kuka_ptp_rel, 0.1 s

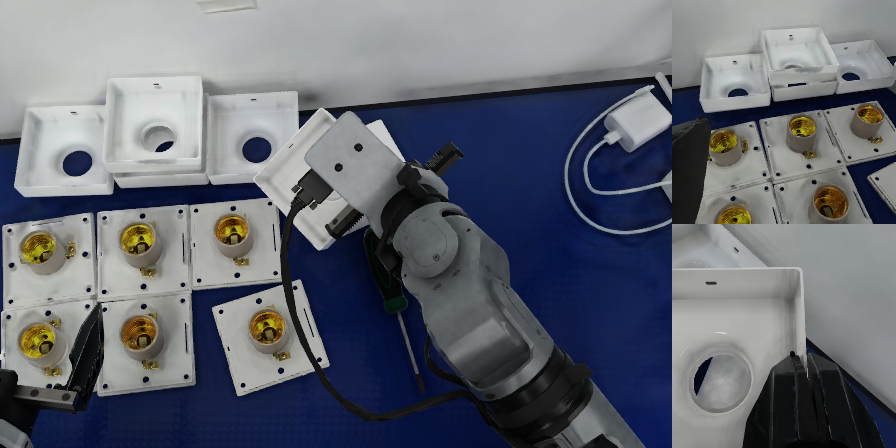R joints -48 -7 21 4 -10 57 11, 426 -29 112, 83 25 -51, 49 -76 43, 2. L joints -15 16 33 -51 14 74 -57, 295 216 172, 92 -24 -31, -24 -97 2, 80. Camera 107 28 727, 38 -4 -92, -12 -99 0

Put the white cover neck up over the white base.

R: PTP_REL {A1 1.55, A2 -1.30, A3 -2.00, A4 -2.00, A5 1.99, A6 -1.63, A7 2.69}
R: GRIP(0.0)
